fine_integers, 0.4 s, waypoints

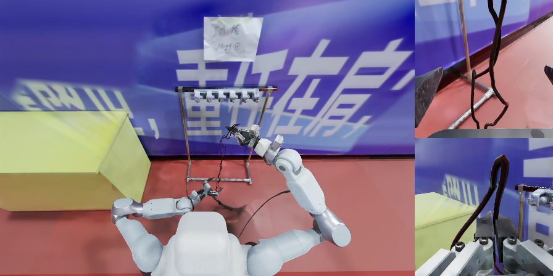R 478 -115 1028, 62 79 5, 79 -62 0, 3. L 465 -99 471, 61 -78 -15, -79 -62 1, 101. Camera -51 -17 1550, 66 0 -75, -1 -100 0
47846,-11498,102785,-16285,-7973,-17174,326,46517,-9949,47137,18294,-8791,15608,10084

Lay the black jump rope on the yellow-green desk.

47855,-11506,102778,-16297,-7956,-17191,0,48884,-12499,46836,18305,-8761,15655,10140
